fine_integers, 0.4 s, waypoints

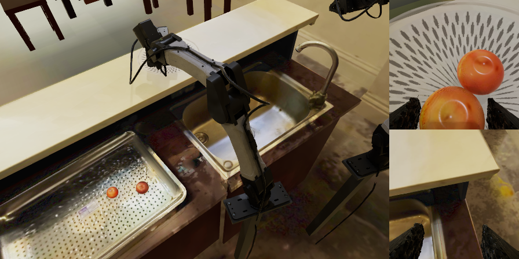R 446 -260 366, 81 3 -59, 4 -100 0, 51. L 542 378 262, 78 -22 -59, -26 -97 1, 57. Camera -278 487 814, 62 -15 -77, -31 -95 -6
44577,-26047,36555,-27854,-498,-14118,5132,54194,37766,26235,26686,-3462,13530,5675

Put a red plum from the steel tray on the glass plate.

44569,-26028,36554,-27855,-499,-14104,5117,49867,38443,30207,26670,-3613,13271,5675
